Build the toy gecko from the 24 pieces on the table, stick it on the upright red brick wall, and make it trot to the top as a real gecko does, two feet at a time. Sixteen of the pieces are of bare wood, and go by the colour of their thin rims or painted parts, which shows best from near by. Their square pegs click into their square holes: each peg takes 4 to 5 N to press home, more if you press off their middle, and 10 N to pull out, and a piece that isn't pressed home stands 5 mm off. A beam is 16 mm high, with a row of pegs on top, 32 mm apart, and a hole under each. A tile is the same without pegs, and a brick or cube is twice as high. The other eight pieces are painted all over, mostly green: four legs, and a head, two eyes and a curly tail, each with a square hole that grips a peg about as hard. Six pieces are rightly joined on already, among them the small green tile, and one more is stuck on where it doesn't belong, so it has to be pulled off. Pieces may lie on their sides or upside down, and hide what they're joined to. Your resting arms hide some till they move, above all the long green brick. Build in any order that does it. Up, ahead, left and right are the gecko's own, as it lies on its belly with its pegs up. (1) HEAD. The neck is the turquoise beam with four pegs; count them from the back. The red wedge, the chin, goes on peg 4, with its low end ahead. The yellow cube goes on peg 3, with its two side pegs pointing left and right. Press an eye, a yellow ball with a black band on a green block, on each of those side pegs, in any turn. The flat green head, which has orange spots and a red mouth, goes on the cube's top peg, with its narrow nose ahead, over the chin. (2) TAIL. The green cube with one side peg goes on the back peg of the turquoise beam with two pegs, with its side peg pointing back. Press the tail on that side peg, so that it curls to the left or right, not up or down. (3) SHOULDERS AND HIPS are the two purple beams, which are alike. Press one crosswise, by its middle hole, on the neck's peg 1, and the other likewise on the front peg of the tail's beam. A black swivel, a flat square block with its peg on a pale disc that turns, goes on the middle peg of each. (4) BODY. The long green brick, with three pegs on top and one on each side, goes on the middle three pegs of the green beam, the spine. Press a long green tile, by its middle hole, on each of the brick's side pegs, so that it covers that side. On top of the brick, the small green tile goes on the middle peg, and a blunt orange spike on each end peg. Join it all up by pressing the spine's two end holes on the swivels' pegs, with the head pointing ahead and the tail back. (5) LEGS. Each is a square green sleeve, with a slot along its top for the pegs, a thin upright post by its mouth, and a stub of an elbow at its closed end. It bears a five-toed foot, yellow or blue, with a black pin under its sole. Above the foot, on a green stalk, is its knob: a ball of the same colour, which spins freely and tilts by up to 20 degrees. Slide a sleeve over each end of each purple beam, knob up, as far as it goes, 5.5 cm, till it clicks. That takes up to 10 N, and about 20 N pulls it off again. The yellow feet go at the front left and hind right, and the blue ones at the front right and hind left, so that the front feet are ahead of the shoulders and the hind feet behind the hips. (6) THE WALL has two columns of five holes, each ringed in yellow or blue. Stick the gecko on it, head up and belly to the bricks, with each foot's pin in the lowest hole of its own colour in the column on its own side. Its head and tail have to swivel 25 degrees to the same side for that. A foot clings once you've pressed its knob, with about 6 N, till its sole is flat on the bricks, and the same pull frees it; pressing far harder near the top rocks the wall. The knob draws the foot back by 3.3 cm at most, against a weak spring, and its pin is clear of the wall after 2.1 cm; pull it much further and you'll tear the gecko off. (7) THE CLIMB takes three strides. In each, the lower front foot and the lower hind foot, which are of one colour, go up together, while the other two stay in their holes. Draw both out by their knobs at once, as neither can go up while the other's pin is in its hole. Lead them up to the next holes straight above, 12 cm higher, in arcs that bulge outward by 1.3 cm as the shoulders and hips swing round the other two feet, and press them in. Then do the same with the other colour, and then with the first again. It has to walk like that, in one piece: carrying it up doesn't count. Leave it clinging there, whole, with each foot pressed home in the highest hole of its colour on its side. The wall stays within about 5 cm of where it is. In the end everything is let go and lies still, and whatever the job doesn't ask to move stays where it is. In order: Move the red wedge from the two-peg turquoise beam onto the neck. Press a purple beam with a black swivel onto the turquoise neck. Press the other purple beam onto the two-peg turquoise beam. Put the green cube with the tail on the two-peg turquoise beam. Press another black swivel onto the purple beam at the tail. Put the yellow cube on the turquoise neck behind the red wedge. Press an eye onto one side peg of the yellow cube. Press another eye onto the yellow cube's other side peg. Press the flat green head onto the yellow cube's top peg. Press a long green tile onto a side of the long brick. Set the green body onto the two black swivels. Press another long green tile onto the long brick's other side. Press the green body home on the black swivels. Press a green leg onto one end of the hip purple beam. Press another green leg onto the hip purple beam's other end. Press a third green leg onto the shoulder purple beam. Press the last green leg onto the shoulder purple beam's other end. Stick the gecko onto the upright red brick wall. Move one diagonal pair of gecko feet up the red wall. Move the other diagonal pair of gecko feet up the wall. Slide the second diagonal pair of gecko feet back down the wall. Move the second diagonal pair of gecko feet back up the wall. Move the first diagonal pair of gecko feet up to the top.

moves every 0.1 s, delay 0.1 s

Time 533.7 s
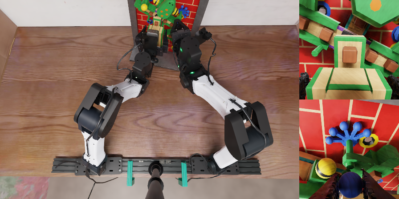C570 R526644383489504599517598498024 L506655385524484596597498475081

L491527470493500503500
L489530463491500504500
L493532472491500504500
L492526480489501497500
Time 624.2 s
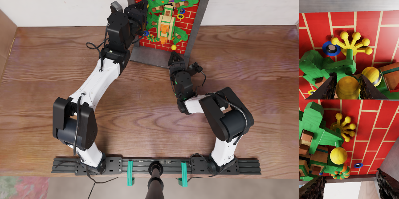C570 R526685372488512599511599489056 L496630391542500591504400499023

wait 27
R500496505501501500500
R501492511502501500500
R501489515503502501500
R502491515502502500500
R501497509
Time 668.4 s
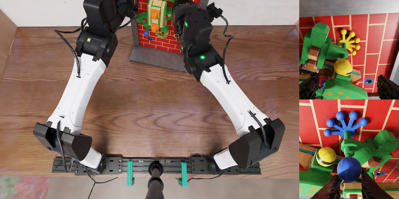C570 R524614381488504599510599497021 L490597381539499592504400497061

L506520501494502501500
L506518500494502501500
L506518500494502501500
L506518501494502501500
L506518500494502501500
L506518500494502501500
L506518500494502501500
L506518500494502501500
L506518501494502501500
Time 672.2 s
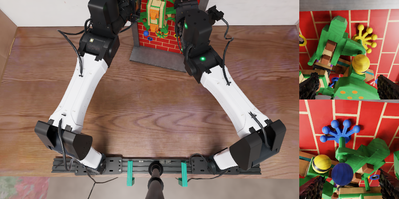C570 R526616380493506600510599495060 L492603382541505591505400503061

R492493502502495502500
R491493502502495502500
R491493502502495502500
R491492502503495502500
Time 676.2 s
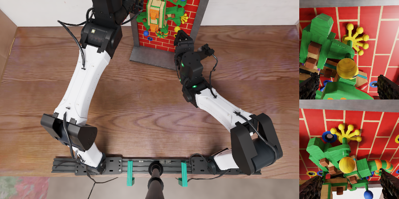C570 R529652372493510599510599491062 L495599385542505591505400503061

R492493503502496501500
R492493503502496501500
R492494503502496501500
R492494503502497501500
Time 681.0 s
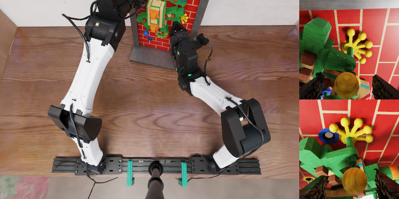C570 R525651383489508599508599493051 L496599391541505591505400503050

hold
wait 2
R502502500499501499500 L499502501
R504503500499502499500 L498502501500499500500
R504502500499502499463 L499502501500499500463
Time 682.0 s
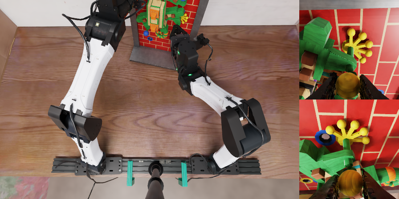C570 R526652383490509599509599492024 L496599391542505591505400503023

R502500500500501499491 L499502501500499500491
R503500500 L498502501
R503500500 L498502501
R502500500 L498502501
R502500500 L499502501
R502500500 L499502501
R503500500 L499502501
R502500500 L499502501
R502500500 L499502501
R502500500 L498502501
R503500500 L498502501
R502500500 L499502501
R502500500 L499502501
R502500500 L499502501
R496501496500500500490 L498497495
R492501492499499500490 L498493490500500499490
R491502491 L497491489
R493501488 L495491486
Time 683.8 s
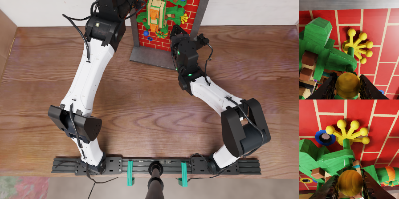C570 R526652383490509599509599492024 L496599391541505591505400503023

R492501485 L494490483
R492501485 L495490483
R492500482 L494490482
R492500479 L493490484
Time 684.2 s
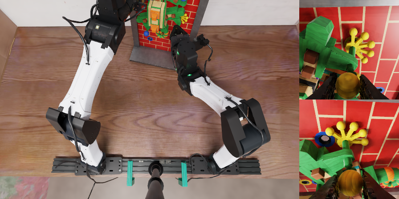C570 R526652383492509599509599491024 L496600389541505591505400504023

R491500479 L493490485
R492499480 L493490487
R495497483501499501490 L493489488
R498496485 L494491490501499500490
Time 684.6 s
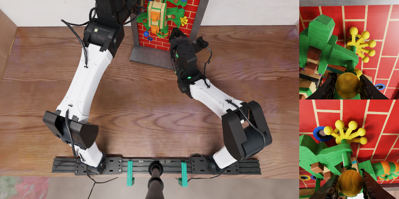C570 R525653380491511599510599490024 L496601386541506591505400505023

R500496488502501501490 L494492493
R499495489 L494491494
R499495489 L494491494
R498495490 L494491494
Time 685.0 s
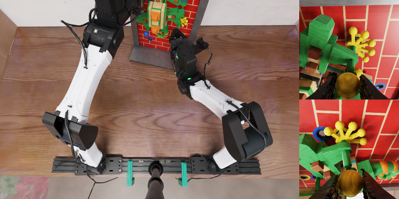C570 R525653380492511599510599490024 L495601386541506591505400505023

R498495490 L494491494
R498495490 L494491494
R498495490 L495491494
R498495490 L495492494
R498495490 L496492496
R498495490 L497492496
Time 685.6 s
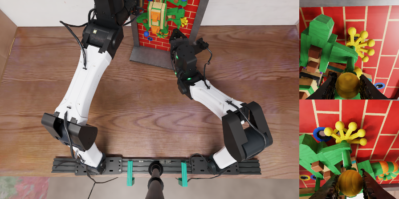C570 R526653379492510599510599491024 L495601386541507591505400505023

R498495491 L497492497
R498495494 L497492497
R498494497 L497492496
R498494498 L497492496
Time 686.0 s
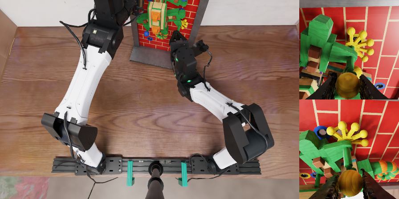C570 R526654378493510599510599490024 L495601386541507591505400505023

R498494498 L497492496
R498493498 L497492497
R498494498 L497492497
R498494498 L498492497
R498494498 L498492496
R498494498 L498492497
R498494498 L498492497
R498495498 L498492497
R498495499 L498492497
R499495499 L498492497
R499496499 L499493497
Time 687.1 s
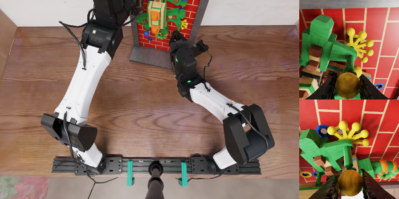C570 R525653377492510599510599491024 L494601385540507591505400505023

R499496500 L499494497
R499497500 L499494498
R500497500 L499494498
R500497500 L499494498
R499497500 L500494498
R500497500 L500494498
R500497500 L500494498
R499497500 L499494498
R500497500 L499494498
R500497500 L500494498
R500500499 L498496498
R500502498 L497498498
R502509498 L496502498
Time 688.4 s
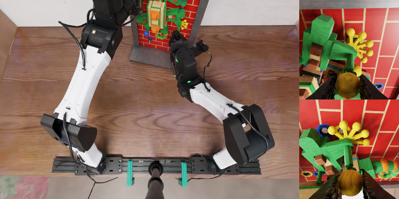C570 R525653377492509599510599492024 L494600385540507591505400505023

R504514498 L495506499
R506523499 L494513500
R507530500 L494519501
R507537503 L494525502
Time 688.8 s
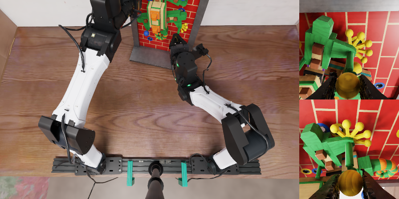C570 R525655375491506599508600494024 L493602384540504591505400503023

R505545504496500499490 L493532504
R503548505495500498490 L496537505
R502548506495500498490 L499539504
R500543506496500499490 L502539502
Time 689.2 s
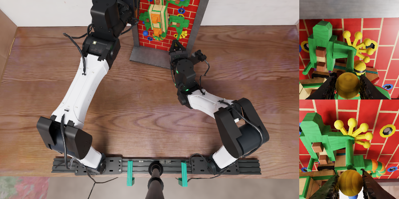C570 R526665374491506599508600495024 L490610385540503592504400502023

R499539506496500499490 L504537501
R500530505497500499490 L505528501
R500524505 L507524500
R499521505 L508521499
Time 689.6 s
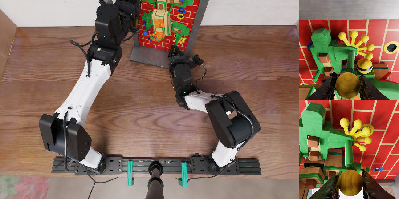C570 R525673375491508599509599493024 L490619385540504592505400503023

R499521505 L509522499
R499520504 L508521500
R499517504 L508518500
R498515503 L507516500
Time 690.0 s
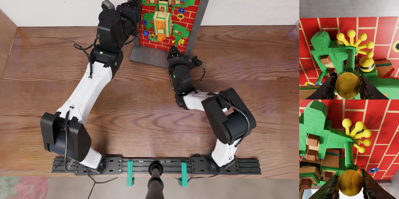C570 R525677376491508599509599493024 L491623385540504592505400502023

R498515503 L507517500
R497514503 L507517500
R497514503 L507516501
R497512503 L507515501
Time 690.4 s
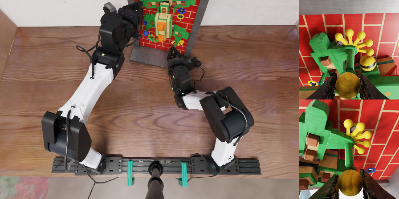C570 R525678376491508599509599493024 L492625384541504591505400502023

R498511503 L505513501
R498510503 L504512502
R498510503 L504511502
R498509503 L504510502
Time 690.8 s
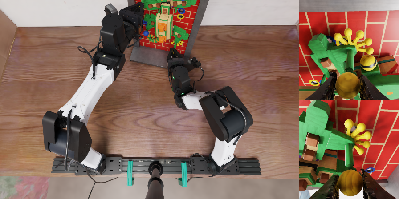C570 R525679376491508599509599493024 L493626384541504591505400502023

R498509503 L504510502
R498509503 L504510502
R498509503 L504510502
R498509503 L504510502
R498508502 L503509502
R498506502 L502506502
R499504502 L501505503
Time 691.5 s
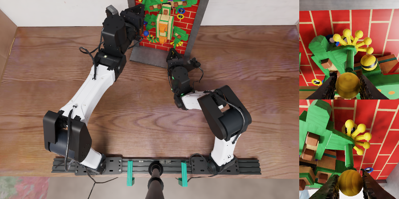C570 R524680376491508599510599493024 L493628384540505591505400503023

R499503502 L501504503
R499503502 L502503502
R499503502 L502503502
R499503502 L501503503
R499503502 L501504503
R499503502 L501503503
R499502502 L502503502
R500502501 L502503502
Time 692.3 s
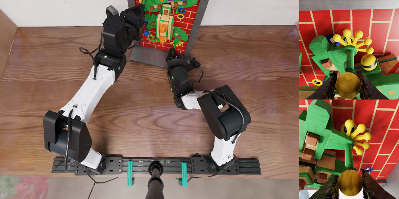C570 R524681376491508599509599492024 L493628384540505591505400503023

R500502501 L502503502
R500502501 L501503503
R500502501 L501503503
R500502501 L501503503
R500502501 L502503502
L502503502
L501503502
L501503502
R500502502 L503504504499501500490
R500503503499500499490 L505505505498502501490
R500503503 L506505505498503501490
R501502502498499500490 L506503505498503500490
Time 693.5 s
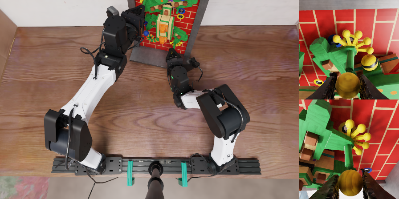C570 R524682377491509599510599492024 L494630384540507591506400505023

R501500502 L506499503499503500490
R501499501 L505497503
R501498501 L504495503
R502497501 L504494503
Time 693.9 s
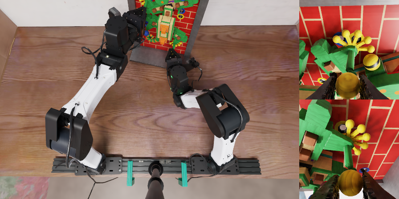C570 R524683377491511599510599490024 L495631384541508591506400506023

R502497501 L504494503
R502497501 L504494503
R501497501 L504494503
R501497501 L504494503
R501497500 L503494502
R501497500 L502494500
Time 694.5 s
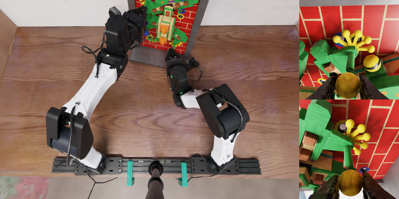C570 R524683377491511599510599490024 L495631385541509591506400507023

R501497500 L501494500
R501497500 L501495499
R501497500 L501495499
R500497500 L501495499
R501497500 L501495499
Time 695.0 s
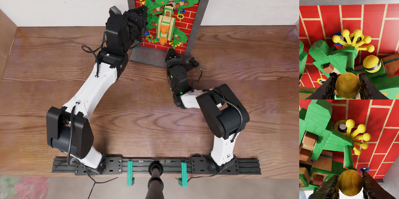C570 R523683377491511599510599490024 L495631385542509590506400507023

R501497500 L501495499
R501497500 L500495499
R501497500 L500495500
R501497500 L500495500
R501497500 L500496500
R501497500 L500496500
R501497500 L500496500
R501497500 L500496499
R501497500 L500496499
R501497500 L500496500
R501497500 L500496500
R501497500 L500496499
R503496501502501500490 L499493500502500499490
R504494503503502500490 L498490501504499499490
R504494504503503500490 L498490501504499499490
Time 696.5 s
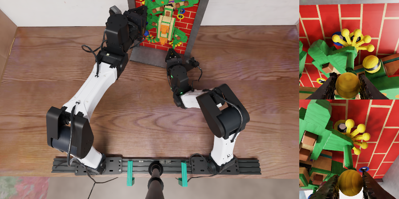C570 R524683378490511599510599490024 L495631385542509590506400507023

R503495504502502500490 L498490502504499499490
R502496504 L498492503503499499490
R502496505 L498493504
R502497507 L499494504
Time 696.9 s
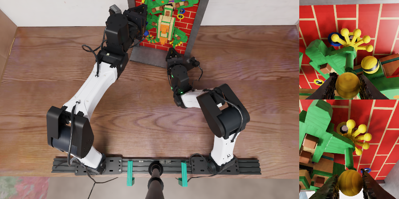C570 R524682378491510599509599491024 L495629386542507591506400505023

R502497508 L499495505
R501499508 L499497505
R500501508 L500499505500499500490
R500502507 L499500504
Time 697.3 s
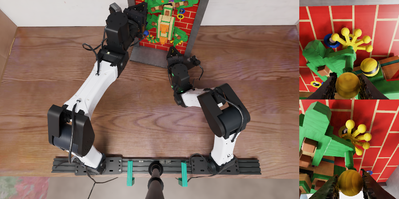C570 R525681379492510599509599491024 L496628387542505591505400504023

R500502506 L499500503
R500502504 L499500502
R499502504 L498500501
R499502504
R499502504
R499502504 L498500501
R499502504
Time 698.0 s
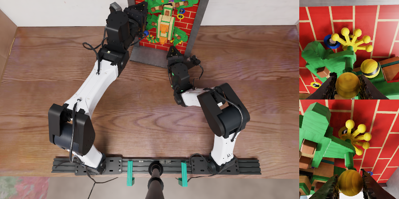C570 R525681380492509599509599491024 L496629388542506591505400504023

R499502503
R499502501
hold
hold
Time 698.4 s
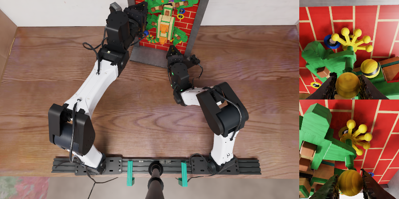C570 R525681381492509599508599492024 L496629388542506591505400504023

hold
hold
hold
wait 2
R506499505500502500490 L499503506
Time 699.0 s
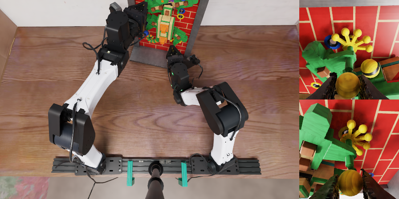C570 R525681381492509599509599492024 L496629388542506591505400504023

R512498510501504500490 L498506512500499500490
R515495513502505500490 L498507515500498500490
R519492514502506501490 L497507514
R522490513503507501490 L495508513500497500490
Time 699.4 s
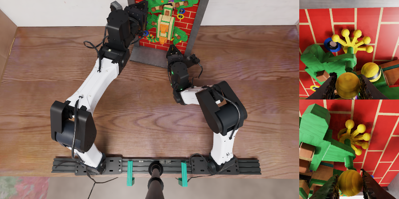C570 R525682383493508599509599492024 L496629390542505591505400504023

R520490509503507501490 L493508510499496501490
R521489509503507501490 L493508509499496501490
R521490509503507501490 L493508509499496501490
R516492507502505501490 L494506508499497501490
R512494506501503501490 L495505506
R509495505501502501490 L496504505499498500490
R508496504 L496503505
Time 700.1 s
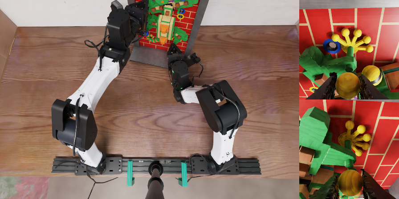C570 R526682383493508599509599493024 L497629391542505591505400504023

R505497503500501500490 L497503504
R503499502 L498502503500499500490
R501500501499499500490 L498501502
R498501500 L499500501
R498501500499498500490
R498501500
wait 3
R499501500499499500540 L499500501500500500540
R499501500499499500540 L499500501500500500540
R500501500499500500523 L499502501499500500522
R501502499 L500507500
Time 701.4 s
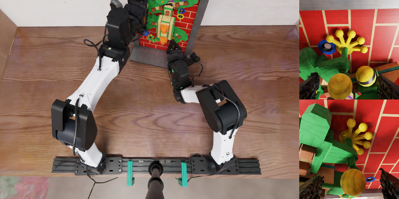C570 R525681384492508599509599493062 L496627391542504591505400502061

R502502499 L500508500
R502503498 L500508500
R503502489 L497508492
R504501480 L493508483
R507494468 L485513473497500502500
R511483461 L478517465497499502500
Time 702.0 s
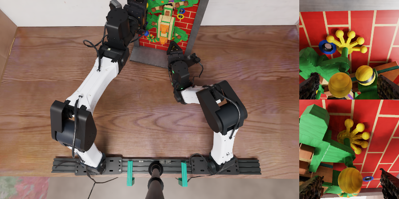C570 R526682382492509599510599492062 L495628389542504591505400502061

R510467466501500501500 L480528470496499503500
R508462473 L487542477495500504500
R507467480 L493549484494501505500
R506468482 L496557488493501505500
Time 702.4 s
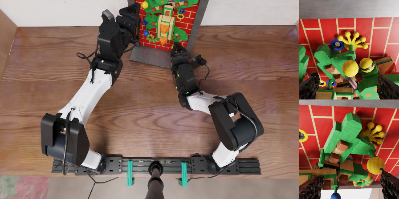C570 R529669374491507599509599494062 L489634381539505592505400503061

R505468484500500500500 L498555489494501505500
R504466487 L499552490494501505500
R502459490 L501555492493500506500
R501454492 L504559495493500506500
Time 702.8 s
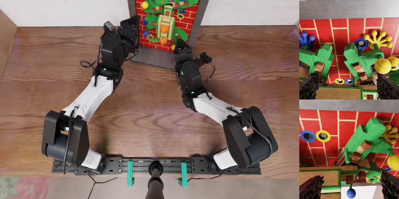C570 R530661370491510599510599491062 L488642380539506592507400504061

R501452493504499502500 L505561497492500506500
R501450493505499502500 L506562498490500506500
R501452494503499501500 L509556498491500506500
R500456494 L510548497493500506500
